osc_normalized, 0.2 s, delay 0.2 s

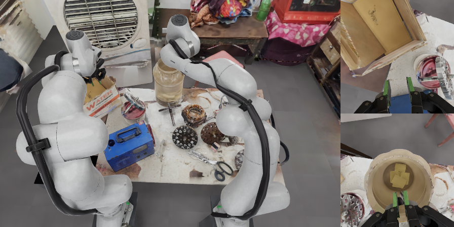R 724 46 365, 33 10 -94, 26 -97 -1, 12. L 563 441 335, 16 7 -98, 42 -91 0, 34. Camera -173 37 1170, 55 0 -83, 3 -100 2

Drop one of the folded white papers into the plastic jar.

[0.000, 0.000, 0.000, 0.000, 0.000, 0.000, 0.91, 0.000, 0.000, 0.000, 0.000, 0.000, 0.000, 0.22]
